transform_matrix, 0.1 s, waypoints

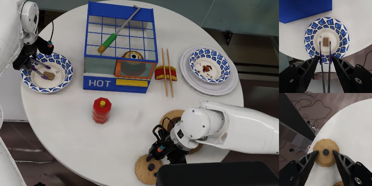R 228 -89 41, -15 44 -89, 94 33 0, 39. L 592 278 81, 15 -11 -98, -96 23 -17, 33. Camera 5 141 856, 50 -23 -83, -13 -97 19
right matrix: -0.297 0.943 -0.152 0.228 0.836 0.333 0.437 -0.089 0.462 0.003 -0.887 0.041; gripper: 0.039
left matrix: -0.239 -0.960 0.145 0.592 -0.968 0.226 -0.105 0.278 0.068 -0.166 -0.984 0.081; gripper: 0.033

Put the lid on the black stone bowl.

right matrix: -0.299 0.941 -0.161 0.228 0.833 0.339 0.437 -0.088 0.465 -0.004 -0.885 0.036; gripper: 0.040
left matrix: -0.242 -0.960 0.140 0.591 -0.968 0.229 -0.103 0.278 0.067 -0.161 -0.985 0.075
